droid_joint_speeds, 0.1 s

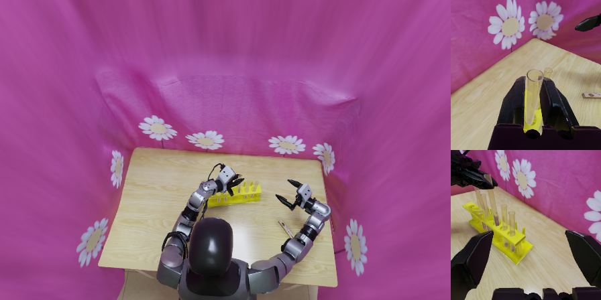R joints -48 -43 -30 47 7 3 92, 358 -249 192, 59 78 -19, 80 -61 -2, 82. L joints -63 11 -14 6 -20 53 -27, 390 -69 197, 52 -80 -31, -82 -56 6, 14. Camera -97 -26 1172, 54 3 -84, 7 -100 1

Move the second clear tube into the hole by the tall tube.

[0.00, 0.00, 0.00, 0.00, 0.00, 0.00, 0.00, 0.00, 0.50, -0.38, -0.08, -0.22, 0.27, -0.12, 0.73, 1.00]
